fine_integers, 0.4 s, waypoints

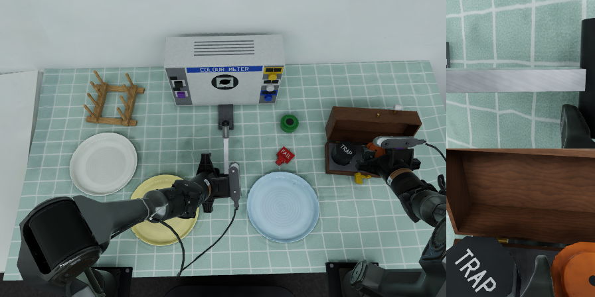R 318 -378 72, 77 0 -64, 0 -100 0, 50. L 263 32 33, 48 -23 -85, -87 -1 -49, 18. Camera 3 -5 858, 38 2 -92, 0 -100 -2
31801,-37825,7171,-28431,27,-13334,4979,26312,3200,3325,-19560,20631,-7610,1783

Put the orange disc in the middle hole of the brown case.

31774,-37746,6603,-28390,41,-13216,852,26129,3110,3157,-19664,20701,-7577,0
